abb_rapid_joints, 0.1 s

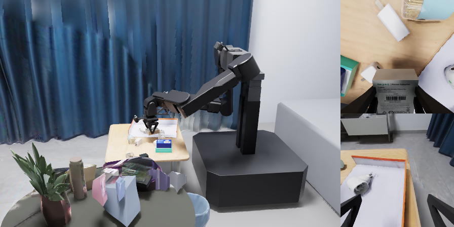R joints 5 4 -2 -105 -6 0 33, 435 -232 107, 92 0 -39, -2 -100 -3, 99. L joints 59 -5 -77 64 79 76 -68, 498 28 76, -1 0 -100, 34 -94 0, 47. Camera 575 1781 824, -10 -93 -34, -99 11 0
T_ROB_R: MoveAbsJ [5.2,3.8,-2.2,-104.9,-5.7,0.2,32.7], vmax, fine, tool0;
T_ROB_R: g_MoveTo 98.7;
T_ROB_L: MoveAbsJ [58.7,-4.7,-77.1,63.7,79.5,76.0,-68.4], vmax, fine, tool0;
T_ROB_L: g_MoveTo 47.2;

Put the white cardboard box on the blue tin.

T_ROB_L: MoveAbsJ [60.9,-12.5,-80.8,75.2,79.4,73.5,-71.2], vmax, fine, tool0;
T_ROB_L: g_MoveTo 41.9;
